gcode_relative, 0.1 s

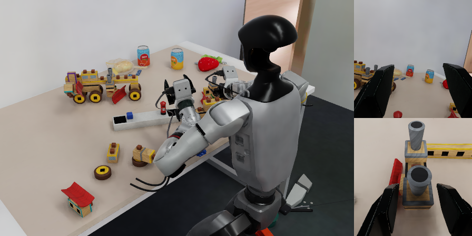R 328 -181 75, 82 -27 -50, -38 -92 -11, 46. L 305 61 217, 85 -34 40, -43 -89 17, 58. Camera -525 738 754, 65 -54 -54, -64 -77 -1

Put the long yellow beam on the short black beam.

T1 G91 G1 X-0.1 Y0.7 Z-0.3 A0.1 B0.1 C-0.1 S46.2
T2 G91 G1 X0.0 Y0.0 Z0.0 A0.0 B0.0 C0.0 S59.0
